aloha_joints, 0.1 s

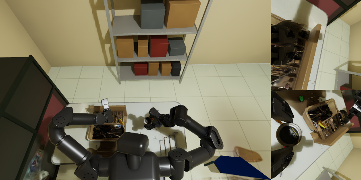R joints -53 -62 32 -136 -105 75 -17, 357 -95 274, 32 56 -77, 87 -50 0, 68. L joints -141 44 -153 -135 156 -17 66, 448 276 229, 46 35 -82, 35 -92 -20, 9. Camera -112 -24 1392, 57 2 -82, 0 -100 -2
[-2.461, 0.772, -2.679, -2.352, 2.717, -0.298, 1.150, 0.11, -0.924, -1.079, 0.560, -2.381, -1.841, 1.314, -0.305, 0.82]

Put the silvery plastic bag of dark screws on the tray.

[-2.435, 0.756, -2.679, -2.297, 2.713, -0.276, 1.123, 0.00, -0.924, -1.079, 0.560, -2.381, -1.841, 1.314, -0.305, 0.69]
